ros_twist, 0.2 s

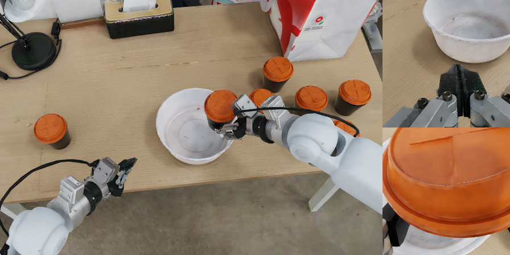R 623 -86 148, 59 48 -64, 63 -78 -1, 69. L 531 153 141, 63 -59 -50, -68 -73 -1, 0. Camera 175 54 1004, 44 -6 -89, -13 -99 0

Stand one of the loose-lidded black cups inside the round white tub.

right_twist: {linear: {x: 0.036, y: 0.124, z: -0.064}, angular: {x: 0.02, y: 0.00, z: 0.62}}
right_gripper: {position: 0.058}
left_twist: {linear: {x: 0.065, y: -0.036, z: 0.026}, angular: {x: 0.18, y: 0.20, z: -0.39}}
left_gripper: {position: 0.000}
